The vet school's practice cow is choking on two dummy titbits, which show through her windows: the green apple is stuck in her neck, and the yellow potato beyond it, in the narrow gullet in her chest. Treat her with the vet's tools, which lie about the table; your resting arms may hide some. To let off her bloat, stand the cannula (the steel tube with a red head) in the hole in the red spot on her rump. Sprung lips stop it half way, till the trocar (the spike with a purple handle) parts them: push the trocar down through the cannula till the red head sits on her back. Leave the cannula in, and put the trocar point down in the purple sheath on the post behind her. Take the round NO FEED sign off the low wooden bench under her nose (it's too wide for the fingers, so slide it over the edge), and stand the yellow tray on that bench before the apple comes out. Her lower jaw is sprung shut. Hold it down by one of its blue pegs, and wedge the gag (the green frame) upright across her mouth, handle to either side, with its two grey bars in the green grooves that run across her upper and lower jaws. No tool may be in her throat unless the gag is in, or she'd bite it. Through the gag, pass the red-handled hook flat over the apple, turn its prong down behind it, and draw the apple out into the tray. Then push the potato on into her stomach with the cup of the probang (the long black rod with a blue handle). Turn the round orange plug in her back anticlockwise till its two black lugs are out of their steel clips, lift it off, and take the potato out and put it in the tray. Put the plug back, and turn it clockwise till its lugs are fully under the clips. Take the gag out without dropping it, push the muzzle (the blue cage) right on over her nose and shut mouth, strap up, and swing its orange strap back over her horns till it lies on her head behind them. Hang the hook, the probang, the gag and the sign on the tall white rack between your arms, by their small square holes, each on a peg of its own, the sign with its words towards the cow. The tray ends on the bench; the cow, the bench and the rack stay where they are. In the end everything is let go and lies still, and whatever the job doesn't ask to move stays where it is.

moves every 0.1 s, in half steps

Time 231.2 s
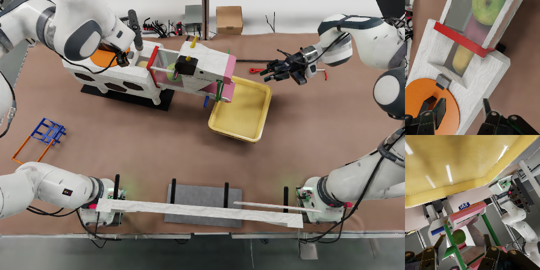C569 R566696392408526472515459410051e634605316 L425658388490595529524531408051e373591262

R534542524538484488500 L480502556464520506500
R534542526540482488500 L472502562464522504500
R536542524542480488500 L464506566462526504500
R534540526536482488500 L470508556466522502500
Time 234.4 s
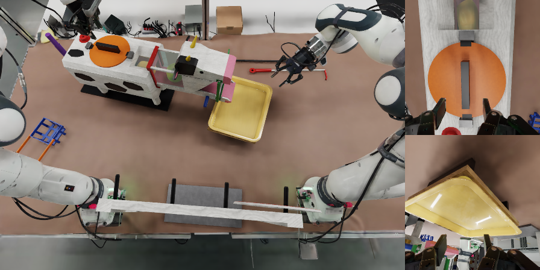C569 R585707393432562461559515421051e634605316 L394654415500600503475503403051e376595294

R508528530508494496500 L502516504492500502500
R506528528506496496500 L502516504494500500500
R502524522 L502518506494500500500
R502520518 L502518506494500502500
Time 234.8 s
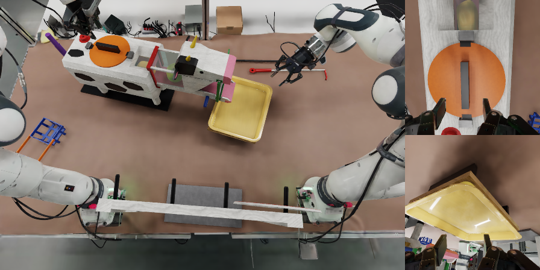C569 R585709394433563461560516422051e634606317 L394654415501600503475503403051e376595294

R502518516 L502518506494500502500
R504516514 L502518506494500502500
R504514514 L502518506494500502500
R504514514 L502518506494500502500
R502514514 L502518506494500502500
R502516512 L502516506494500502500
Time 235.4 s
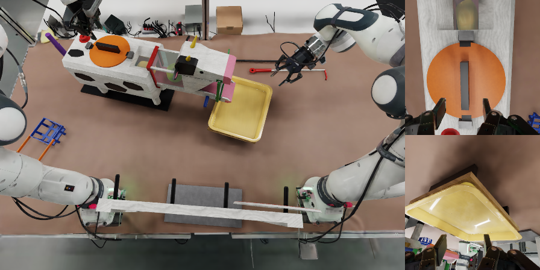C569 R585709395433563461560516422051e634606317 L394655415500600502475502403051e376595295

R502516512 L502510504
R502514510 L502504504
R502512510
R502510510 L500496498
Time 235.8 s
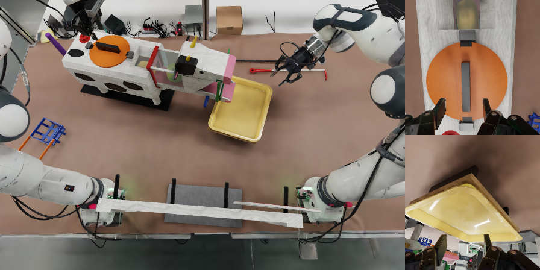C569 R585710395433564461560516422051e633606317 L395656416500600500475500403051e377596297

R516516512512486498500 L500496496
R528524516522474496500 L500498496
R536530522530464494500
R538532526532460492500
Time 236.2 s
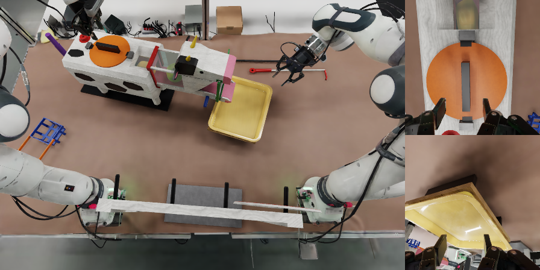C569 R590712396440569460570522432051e633607318 L395656416500600500475500403051e377596297

R536532528532456492500
R534530530532456492500
R532530532530454494500
R532530532528454494500
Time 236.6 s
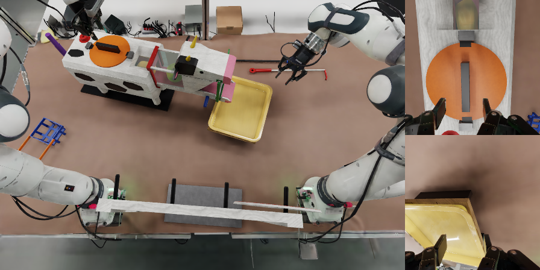C569 R595715399451577460583527451051e632607319 L395656416500600500475500403051e377596297

R532530534526452494500
R532530536526452494500
R528528540524450494500
R526528540522450494500
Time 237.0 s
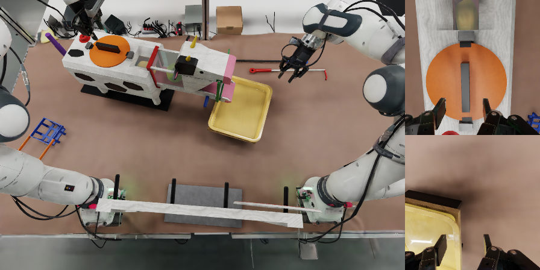C569 R600718402464584460593529477051e631609321 L395656416500600500475500403051e377596297

R524528542522450494500
R522528544520450494500
R520528544520448494500
R518526546518448494500
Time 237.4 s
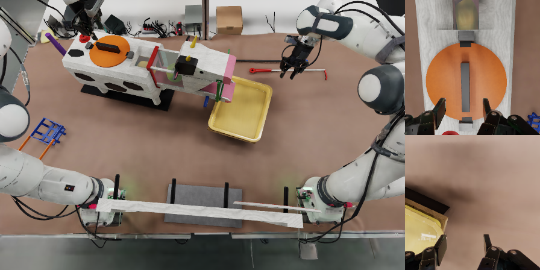C569 R605721408479590463596526509051e630611323 L395656416500600500475500403051e377596297

R516526546516448492500
R514524548514448492500
R512524550514446492500
R510526550512446494500
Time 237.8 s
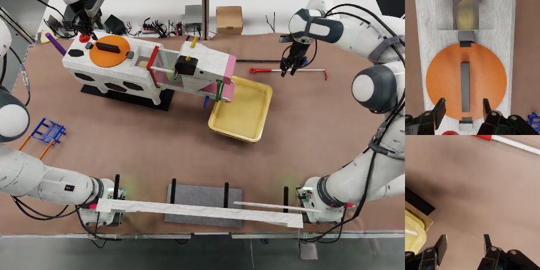C569 R608723414493594467591519536051e628614326 L395656416500600500475500403051e377596297

R508526552512446494500
R506526552510446492500
R504524554508446492500
R500524554508446492500
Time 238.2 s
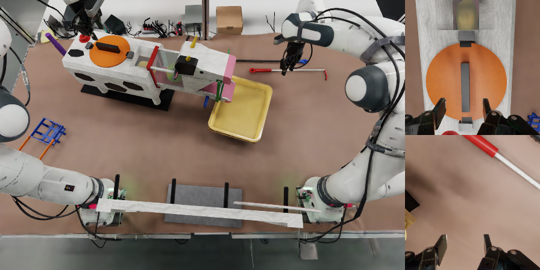C569 R610726420507596472578512561051e625617329 L395656416500600500475500403051e377596297

R496524554506446492500
R494526554506446490500
R490526554504446490500
R488526554504446490500
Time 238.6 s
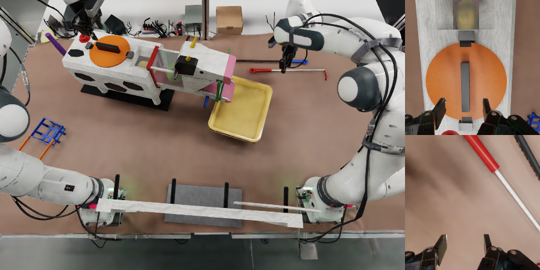C569 R610728427519596479559506580051e622620331 L395656416500600500475500403051e377596297

R484524556502446490500
R482524556502446490500
R480524556500446488500
R478526556500446488500
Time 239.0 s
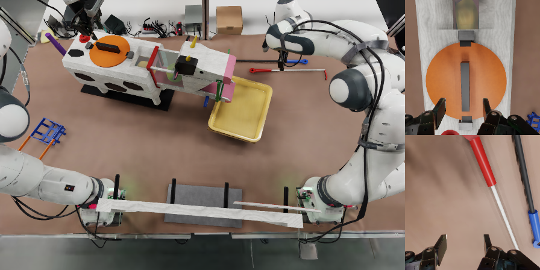C569 R608730434530594487535502594051e619625334 L395656416500600500475500403051e377596297

R476526556500446488500
R474526556500446488500
R468538556498454490500
R464546554498464492500
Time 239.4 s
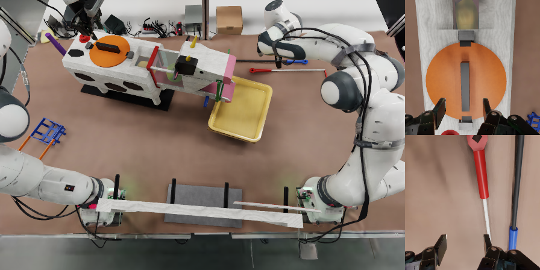C569 R605732441539592496510500599051e615630336 L395656415500600500475500403051e377596297

R464552552498474494500
R468550548500480496500
R472546540500488498500
R478538532500492500500
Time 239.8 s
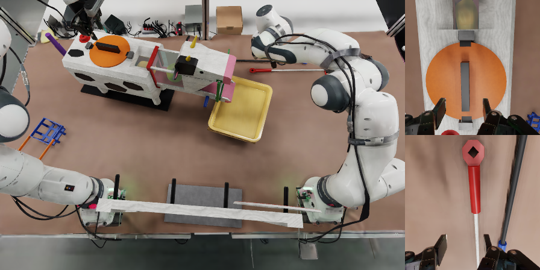C569 R600738446541591500501500600051e612637340 L395656415500600500475500403051e377596297

R482532526
R484526522
R486524518
R486524514
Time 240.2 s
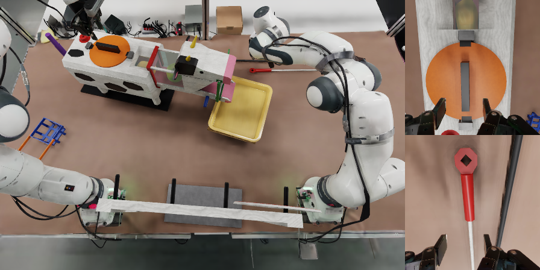C569 R598741449541591501500499600051e611641341 L395656415500600500475500403051e377596297

R486524512
R488522510
R492518506
R494514504
